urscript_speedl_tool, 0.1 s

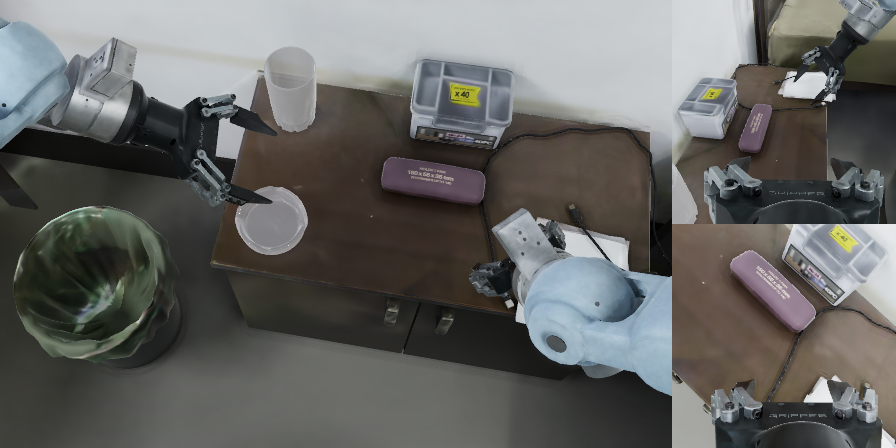R 222 889 351, 0 84 54, 82 -31 48, 79. L -76 759 402, 79 61 -2, -4 1 -100, 88. Camera 1384, 0 92 40, 100 0 0

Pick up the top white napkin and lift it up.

speedl(in_tool([-0.092, 0.028, -0.022, 0.03, -0.23, 0.64]), a=5) # right
rq_move(55) # right
speedl(in_tool([0.000, 0.000, 0.000, 0.00, 0.00, 0.00]), a=5) # left
rq_move(39) # left
